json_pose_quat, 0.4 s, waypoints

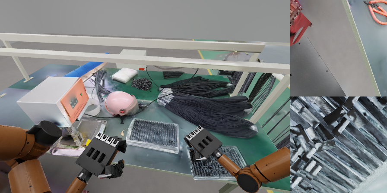R 520 -299 15, 16 -2 -99, -99 5 -16, 25, tips -95 -81 141, -88 -102 142, -63 -119 143, -38 -90 42, -19 -109 35. L 397 115 159, 17 -37 -92, 98 17 11, 41, tips -94 77 146, -98 118 149, -73 135 148, -37 90 43, -18 109 35. Base. Head 0 39. Camera 95 -1 787, 78 0 -63, 0 -100 0
{"right": {"position": [0.520, -0.299, 0.015], "rotation": [0.050, -0.687, 0.722, -0.063], "gripper": 0.025, "thumb": [-0.095, -0.081, 0.141], "index": [-0.088, -0.102, 0.142], "middle": [-0.063, -0.119, 0.143], "ring": [-0.038, -0.090, 0.042], "little": [-0.019, -0.109, 0.035]}, "left": {"position": [0.397, 0.115, 0.159], "rotation": [0.187, 0.640, 0.740, -0.086], "gripper": 0.041, "thumb": [-0.094, 0.077, 0.146], "index": [-0.098, 0.118, 0.149], "middle": [-0.073, 0.135, 0.148], "ring": [-0.037, 0.090, 0.043], "little": [-0.018, 0.109, 0.035]}, "base": [0.000, 0.000, 0.000], "head": [0.001, 0.685]}

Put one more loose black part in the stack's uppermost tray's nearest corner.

{"right": {"position": [0.521, -0.298, 0.013], "rotation": [0.051, -0.687, 0.722, -0.062], "gripper": 0.015, "thumb": [-0.095, -0.083, 0.139], "index": [-0.084, -0.096, 0.138], "middle": [-0.058, -0.110, 0.138], "ring": [-0.038, -0.091, 0.042]}, "left": {"rotation": [0.186, 0.640, 0.741, -0.086], "gripper": 0.040, "thumb": [-0.095, 0.077, 0.146], "ring": [-0.037, 0.091, 0.043]}, "base": [0.000, 0.000, -0.001]}
